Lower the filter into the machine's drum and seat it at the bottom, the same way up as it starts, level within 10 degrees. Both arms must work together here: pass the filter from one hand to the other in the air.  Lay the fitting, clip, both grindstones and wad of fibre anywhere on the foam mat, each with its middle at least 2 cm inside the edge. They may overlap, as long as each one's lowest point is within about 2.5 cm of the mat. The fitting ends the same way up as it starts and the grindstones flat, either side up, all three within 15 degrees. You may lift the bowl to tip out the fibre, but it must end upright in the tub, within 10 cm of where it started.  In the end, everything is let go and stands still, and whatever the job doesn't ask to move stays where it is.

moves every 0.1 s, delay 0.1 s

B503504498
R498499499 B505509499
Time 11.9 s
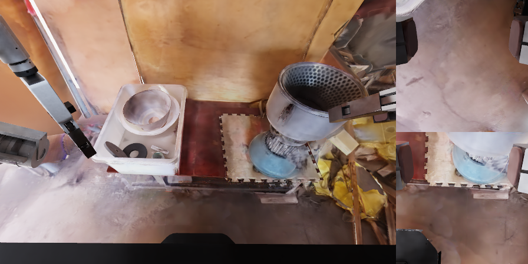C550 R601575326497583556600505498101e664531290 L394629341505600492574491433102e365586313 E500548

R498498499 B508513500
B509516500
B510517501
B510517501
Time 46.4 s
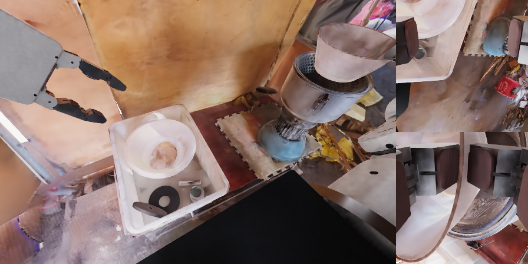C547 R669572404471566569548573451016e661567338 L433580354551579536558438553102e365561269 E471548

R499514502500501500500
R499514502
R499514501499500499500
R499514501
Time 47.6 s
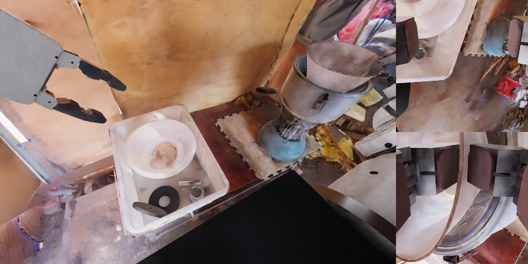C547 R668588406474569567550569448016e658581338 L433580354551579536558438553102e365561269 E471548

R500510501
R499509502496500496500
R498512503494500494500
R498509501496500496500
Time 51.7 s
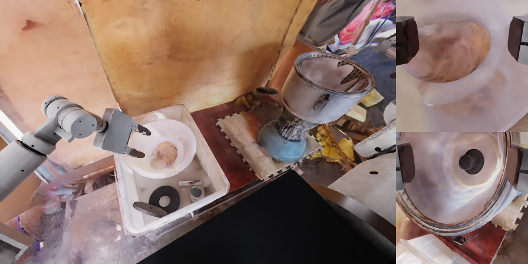C547 R667571402482578559557557441100e663561335 L430673386522589541523455586102e376596267 E471548

hold
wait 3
R501497502500501499500e500499500
R503488508501502495500e501493499
R505474517503502491500e502484498
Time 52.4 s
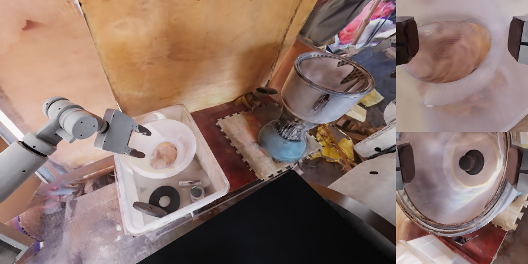C547 R668570403483578560557557441100e664560335 L430673386522589541523455586102e376597266 E471548

R502460527505502488500e501475497
R493450536506502485500e499467498
R477443545507500482500e495460501
R456442553507497481500e489454504
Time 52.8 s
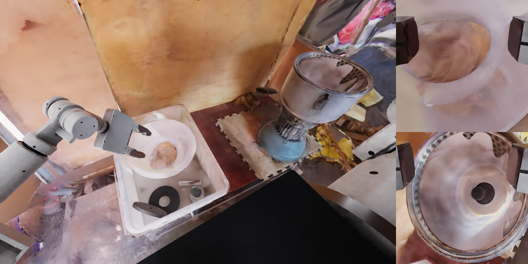C547 R666551416500574567565551444101e663548335 L431673386522589541523455586102e376597266 E471548

R430447559506493482500e481450509
R402461562505490484500e473449514
R374481561504487486500e464451519
R351513553500484489500e455456525
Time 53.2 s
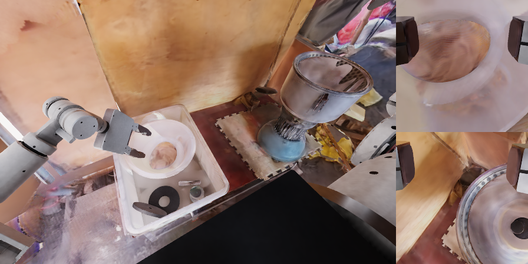C547 R631530443508566575582538457101e654529339 L430673386522589541523455586102e376597266 E471548

R334547539495482492500e445462529
R403538517495489495500e466480518
R404555504493490497500e463487519
R351594494488486501500e442487529
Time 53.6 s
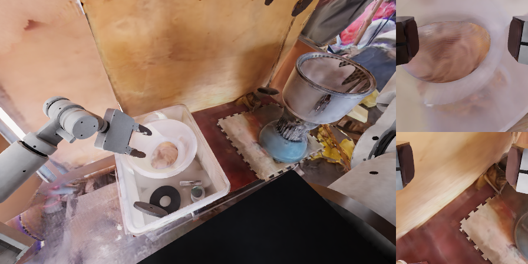C547 R575544456499569572592529474101e636515349 L431673386522589541524455586102e377597267 E471548

R407569490491490499500e462494519 B500500495
R415578476490492500500e461500518
R376619451483491504500e440504526
R427583463487493501500e460505517
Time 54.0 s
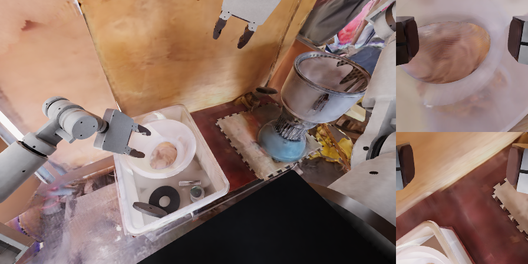C547 R524580449485580559594530484101e617513358 L430673386522589541523455586102e376597266 E471548

R437583453486495501500e461510515
R413614425480497504500e443517519
R451578446487497501500e463513512 B500500495
R464570445487499501500e468515509
